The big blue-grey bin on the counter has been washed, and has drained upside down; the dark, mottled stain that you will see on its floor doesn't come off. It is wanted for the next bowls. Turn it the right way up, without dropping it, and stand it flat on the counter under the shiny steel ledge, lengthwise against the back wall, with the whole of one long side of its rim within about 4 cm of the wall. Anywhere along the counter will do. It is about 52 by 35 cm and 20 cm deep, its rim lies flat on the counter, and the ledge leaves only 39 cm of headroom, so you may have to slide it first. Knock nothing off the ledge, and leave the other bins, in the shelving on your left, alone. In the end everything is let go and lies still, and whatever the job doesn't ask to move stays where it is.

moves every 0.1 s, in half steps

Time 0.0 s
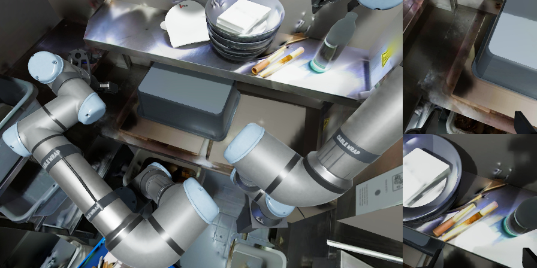C561 R585584391498587550600500504088 L407660389499588547600500501088

R510498494 L496518517501494496460
R520496487498500500500 L491536537502490490460
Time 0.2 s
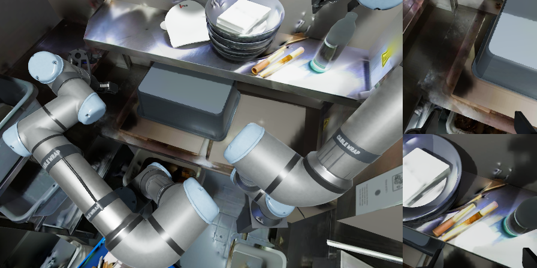C561 R586584391498587550600500504088 L407661389499588547600500501088

R541492469496502501500 L482572572504480483460
R559488455494502500500 L476602601504472474490
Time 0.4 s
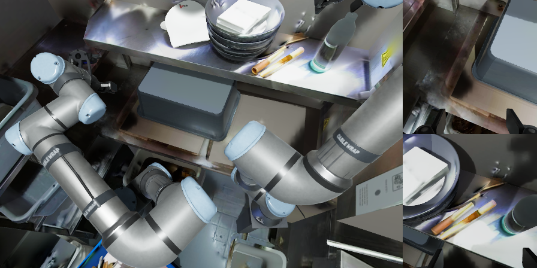C561 R588584389498587549600500504088 L406664393500588548600497505065

R574484436492502500500 L472626625506464468460
R583482424491504502500 L473642638507458465460
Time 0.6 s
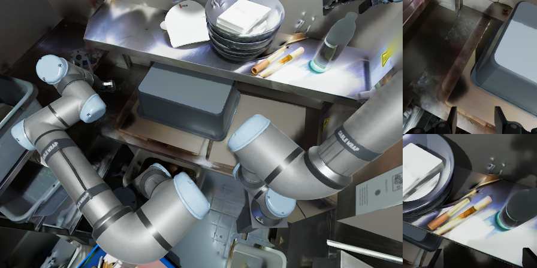C561 R592583386499588548600500503088 L404671400502587549599491512047

R581480416493504502500 L474650644508456461460
R579482411495504503500 L477654647510454461460
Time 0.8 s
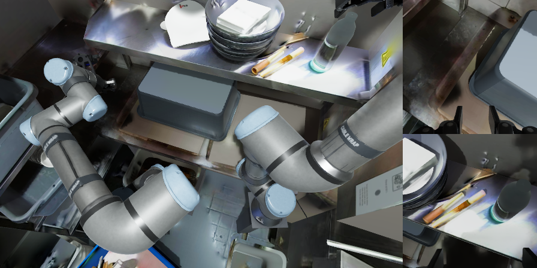C561 R597582381499589546600500502088 L402680408504586551596483521027

R565484415497504503500 L481656648510454459466
R555486421499504504500 L485656649510456459481
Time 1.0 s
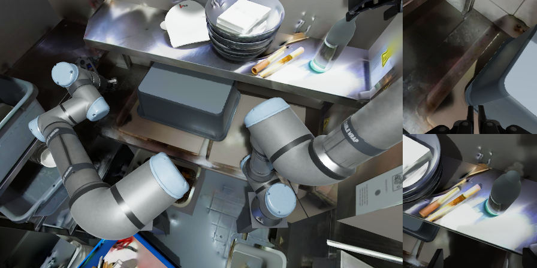C561 R601581376498589545600501502088 L400689417506584553592475529008

R541490436 L492654651509458457492
R531492450501504502500 L500652655509460455493
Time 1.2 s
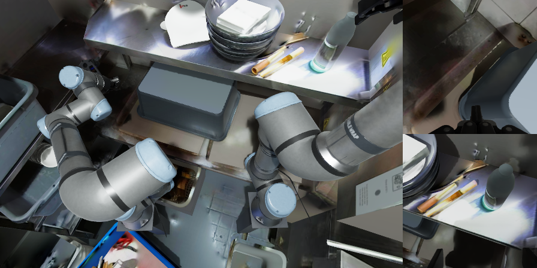C561 R604580372498589545600502501088 L400698427509583556587466537001

R519496468 L511646660509468455500
R511498482 L522638665509474455500
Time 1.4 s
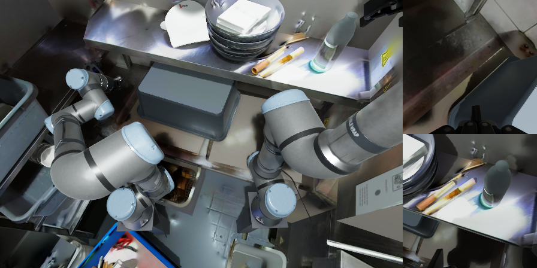C561 R606579369498589546600502500088 L400707436512581558580458542000

R506498491 L539626671507486456500
R503500497 L552610676507496458500
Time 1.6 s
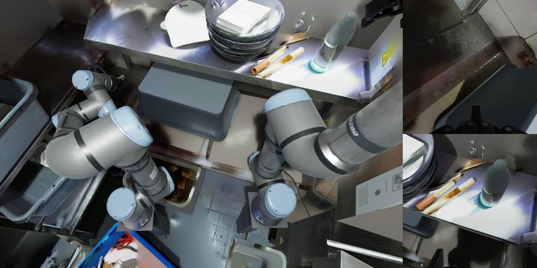C561 R606579369498589546600502500088 L401715446517578560574450545000

L570596679501512457500
L584584680499524454500
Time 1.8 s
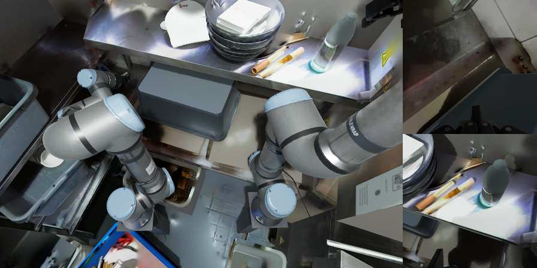C561 R606579369498589546600502500088 L405720457524576560570443543000

L594568673494536451500
L601556664491544446500
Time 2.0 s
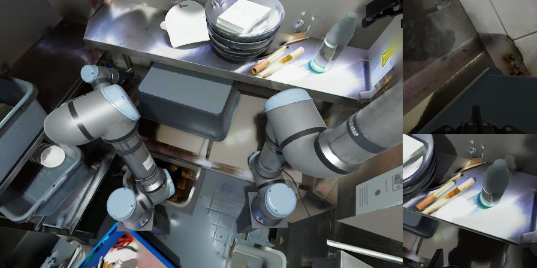C561 R606580369498589546600502500088 L410725467536573558567437539000

L604538661489550446500
L606524659488554443500
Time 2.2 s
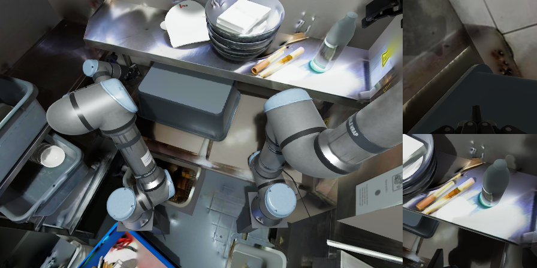C561 R606580369498589546600502500088 L415727475546571553564432535000

L599512655487550453500
L591502651489546462500
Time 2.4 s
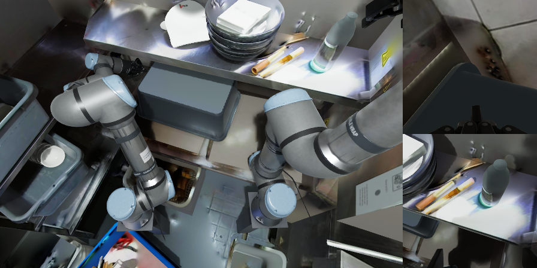C561 R606579369498589546600502500088 L422728487562565544559425529000

L578496640492538473500
L567494626494532482500
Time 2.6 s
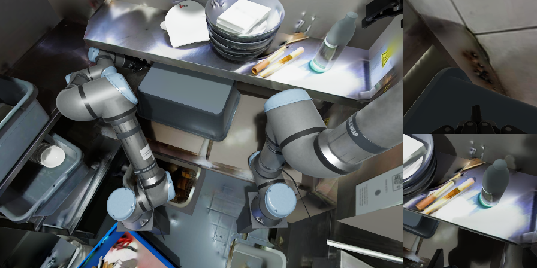C561 R606579369498589546600502500088 L427728495569562537556422526000

L555494607497524489500
L546494588498520493500
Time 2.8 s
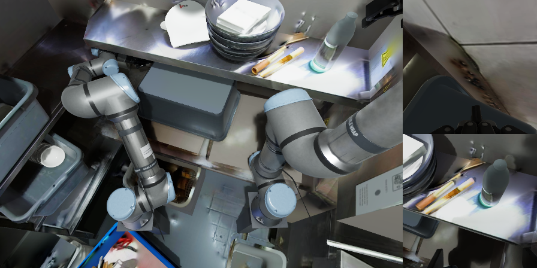C561 R606579369498589546600502500088 L431728502573560532556420523000

L532496560499512496500
L519498538499508498500
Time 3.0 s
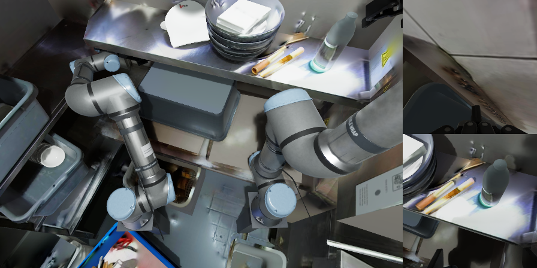C561 R606579369498589546600502500088 L433727506574560530556420522000

L511500521
L506502510
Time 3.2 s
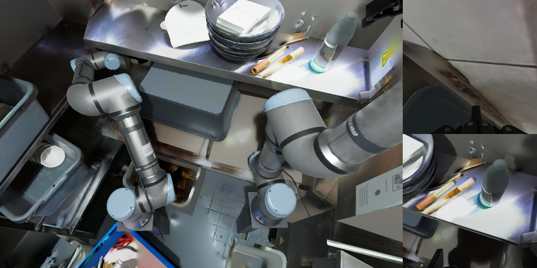C561 R606579369498589546600502500088 L433727508575560529556420522000

L505502505
L503502503
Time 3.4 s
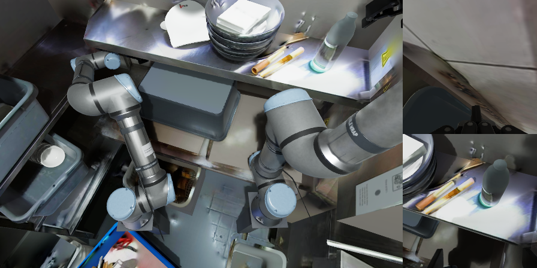C561 R606579369498589546600502500088 L434727508575560529556420522000

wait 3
L514498502
L528496505
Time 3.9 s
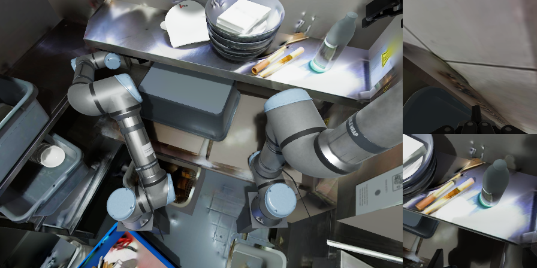C561 R606579369498589546600502500088 L434727508575560529555420522000

L545494501
L560496499
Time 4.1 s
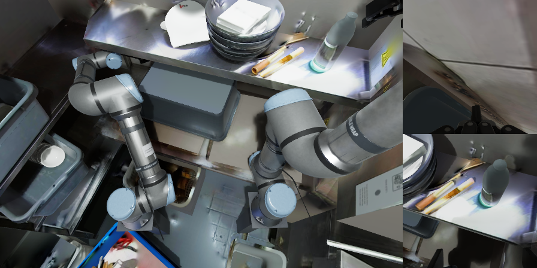C561 R606579369498589546600502500088 L436727509575559528555420522000

L569498489
L571496481
